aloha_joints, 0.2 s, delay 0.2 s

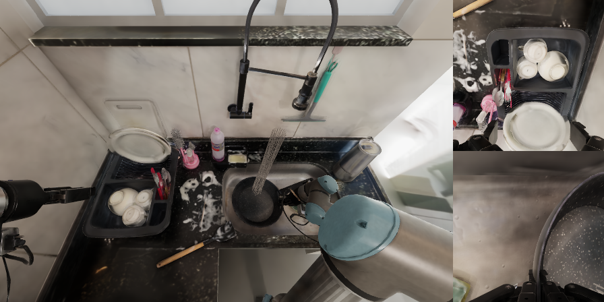R joints 61 -61 123 -143 -69 -23, 502 -319 -61, 5 39 -92, 12 91 39, 6. L joints 73 -126 112 -103 -82 -16, 375 365 428, 48 -1 -87, -1 100 -2, 88. Camera 199 -33 866, 57 0 -82, 0 -100 0
[1.268, -2.207, 1.951, -1.804, -1.437, -0.284, 1.00, 1.066, -1.069, 2.152, -2.496, -1.202, -0.397, 0.07]

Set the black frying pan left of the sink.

[1.268, -2.207, 1.951, -1.804, -1.437, -0.284, 1.00, 1.064, -1.077, 2.151, -2.491, -1.200, -0.398, 0.00]
